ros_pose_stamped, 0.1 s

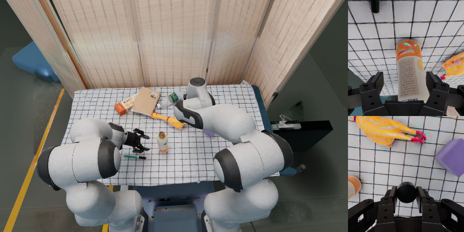R 473 -113 209, 0 1 -100, 11 -99 -1, 27. L 381 149 128, 9 -72 -68, 100 5 8, 60. Camera -163 -13 1219, 56 0 -83, -1 -100 -1
right_pose: {position: {x: 0.4731, y: -0.1131, z: 0.2088}, orientation: {x: -0.998, y: -0.055, z: 0.001, w: 0.005}}
right_gripper: {position: 0.0275}
left_pose: {position: {x: 0.3810, y: 0.1487, z: 0.1283}, orientation: {x: 0.645, y: 0.652, z: -0.247, w: 0.312}}
left_gripper: {position: 0.0600}

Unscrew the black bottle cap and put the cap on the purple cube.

right_pose: {position: {x: 0.4833, y: -0.1375, z: 0.1982}, orientation: {x: -1.000, y: 0.011, z: -0.003, w: 0.001}}
right_gripper: {position: 0.0004}
left_pose: {position: {x: 0.3717, y: 0.1608, z: 0.1228}, orientation: {x: 0.677, y: 0.663, z: -0.198, w: 0.252}}
